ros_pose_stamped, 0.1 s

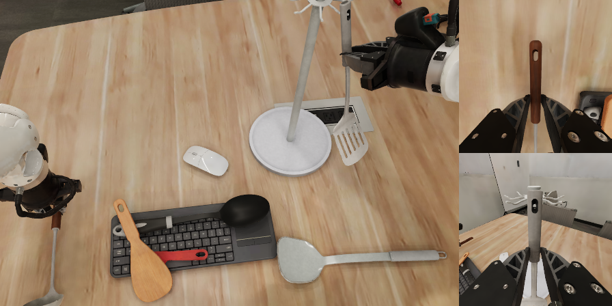R 552 -256 349, 75 48 -44, 54 -84 0, 19. L 477 331 63, 0 1 -100, 2 -100 -1, 18. Camera 95 16 800, 54 -8 -84, -14 -99 0
right_pose: {position: {x: 0.5517, y: -0.2555, z: 0.3487}, orientation: {x: -0.815, y: -0.240, z: -0.507, w: 0.148}}
right_gripper: {position: 0.0189}
left_pose: {position: {x: 0.4767, y: 0.3309, z: 0.0628}, orientation: {x: -1.000, y: -0.008, z: -0.002, w: 0.006}}
left_gripper: {position: 0.0177}

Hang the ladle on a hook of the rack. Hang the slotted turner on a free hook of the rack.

right_pose: {position: {x: 0.5547, y: -0.2537, z: 0.3476}, orientation: {x: -0.810, y: -0.239, z: -0.515, w: 0.149}}
right_gripper: {position: 0.0000}
left_gripper: {position: 0.0000}
